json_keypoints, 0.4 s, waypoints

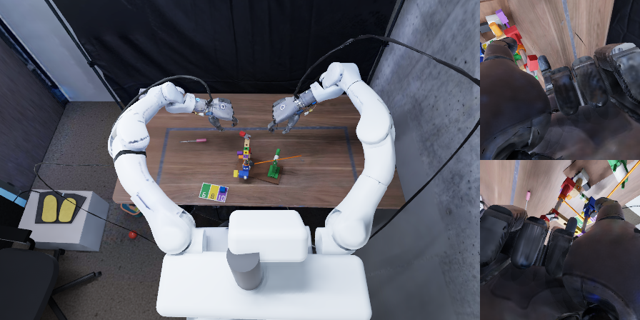R 522 -106 337, 4 6 -100, -18 -98 -6, 34, tips -54 -143 239, -49 -186 239, -25 -147 137, -3 -149 133, 15 -155 126. L 570 117 305, 24 -4 -97, 40 -90 14, 34, tips -73 145 227, -73 187 228, -35 153 129, -16 156 127, 5 164 120. Camera -160 41 1321, 48 2 -88, -1 -100 -2
{"right": {"points": [517.5, -112.8, 456.6, 526.8, -79.3, 338.6, 517.1, -132.7, 335.2], "thumb": [-53.7, -142.7, 239.4], "index": [-49.4, -185.6, 239.4], "middle": [-24.6, -146.6, 136.6], "ring": [-3.2, -148.6, 133.4], "little": [15.0, -154.6, 125.9]}, "left": {"points": [540.7, 121.5, 421.7, 580.6, 92.5, 309.0, 559.0, 141.1, 301.7], "thumb": [-73.4, 144.7, 227.5], "index": [-72.6, 187.5, 227.8], "middle": [-34.5, 152.9, 128.6], "ring": [-15.7, 155.8, 126.7], "little": [5.2, 163.9, 119.7]}}

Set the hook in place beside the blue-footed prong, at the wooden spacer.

{"right": {"points": [507.5, 17.2, 436.5, 515.6, 48.1, 317.5, 505.9, -6.9, 315.7], "thumb": [-53.6, -142.9, 239.4], "index": [-49.3, -185.2, 239.3]}, "left": {"points": [597.0, 189.2, 368.4, 639.9, 171.3, 254.3, 598.5, 209.0, 246.7], "ring": [-15.7, 155.6, 126.9]}}
